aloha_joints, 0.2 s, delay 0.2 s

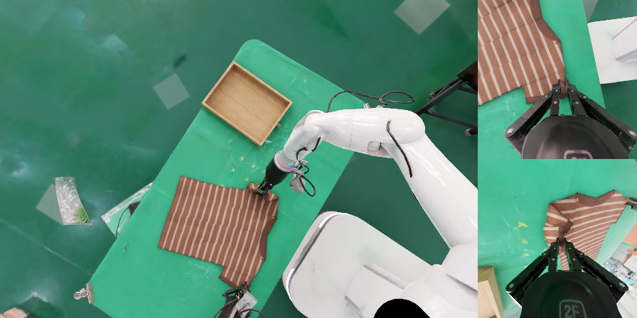R joints 87 -58 -71 56 -86 -62 -91, 381 -103 57, 1 46 -89, -22 87 45, 12. L joints -87 35 103 -65 50 46 27, 234 215 22, -7 -50 -86, -99 14 0, 11. Camera 443 -52 1244, 6 -9 -99, -83 -55 0
[-1.515, 0.614, 1.805, -1.126, 0.868, 0.806, 0.467, 0.12, 1.526, -1.012, -1.246, 0.983, -1.499, -1.080, -1.590, 0.12]

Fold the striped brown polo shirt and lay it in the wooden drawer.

[-1.515, 0.614, 1.805, -1.126, 0.868, 0.806, 0.467, 0.00, 1.512, -1.049, -1.186, 0.744, -1.391, -1.143, -1.847, 0.00]
